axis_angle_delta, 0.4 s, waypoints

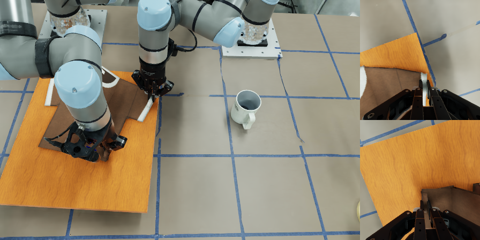R 569 -148 102, 0 1 -100, -31 -95 -1, 11. L 390 -28 96, 11 -4 -99, 38 93 0, 11. Camera 869 5 799, -49 7 -87, 2 100 7

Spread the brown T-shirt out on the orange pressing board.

right position: 0.0 0.0 0.0; gripper: 0.0
left position: 0.0 0.0 0.0; gripper: 0.0
